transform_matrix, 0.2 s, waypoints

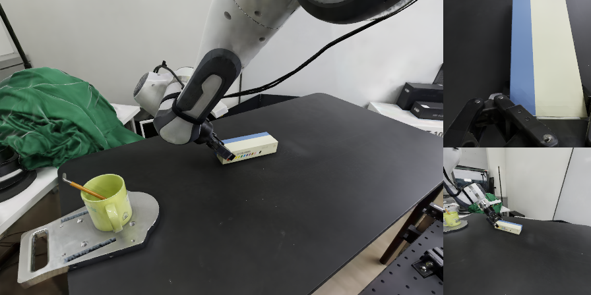R 646 16 31, -11 -68 -73, -99 13 3, 72. Camera 127 380 471, 69 -46 -56, -54 -84 2
matrix: -0.077 -0.991 -0.109 0.646 -0.725 0.131 -0.676 0.016 0.685 0.027 -0.728 0.031; gripper: 0.072

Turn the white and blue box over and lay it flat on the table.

matrix: -0.096 -0.990 -0.103 0.657 -0.697 0.140 -0.703 0.019 0.711 0.004 -0.704 0.024; gripper: 0.033
